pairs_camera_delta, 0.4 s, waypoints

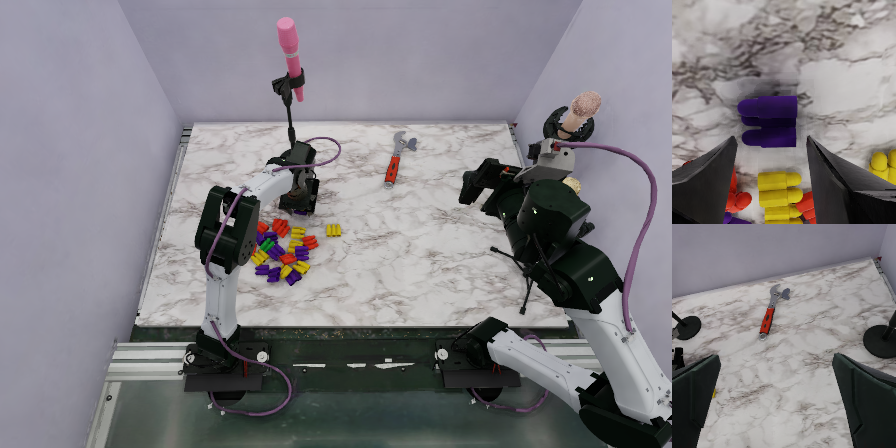R 289 -86 683, 3 -77 63, 98 14 13, 87. L -107 -39 1093, 5 19 98, 99 14 -8, 51. Camera 947, 0 -51 -86

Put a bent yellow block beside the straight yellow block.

R: position x=+0 y=+0 z=+0 | L: position x=+0 y=-21 z=-39 rotation rx=-1.3 ry=+2.3 rz=+4.1 grip=+1
